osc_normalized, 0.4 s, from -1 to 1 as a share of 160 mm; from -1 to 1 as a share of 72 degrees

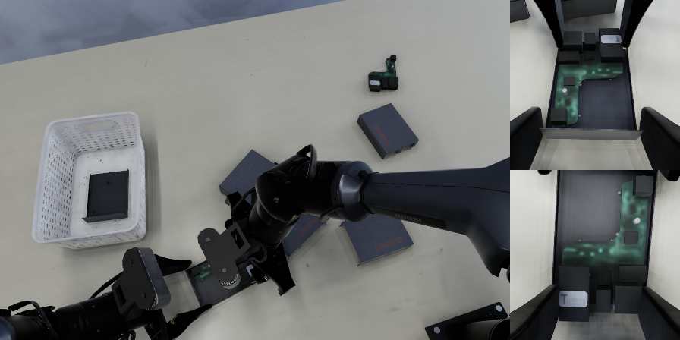R 216 -6 23, -8 25 -96, 96 26 -1, 56. L 195 88 27, 18 -79 -59, -97 -24 2, 69. Camera 66 21 620, 45 -12 -88, -25 -97 0

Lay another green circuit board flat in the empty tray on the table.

[0.005, -0.031, 0.079, 0.000, 0.003, -0.006, 0.09, 0.009, 0.000, 0.001, 0.000, 0.000, 0.000, -0.19]
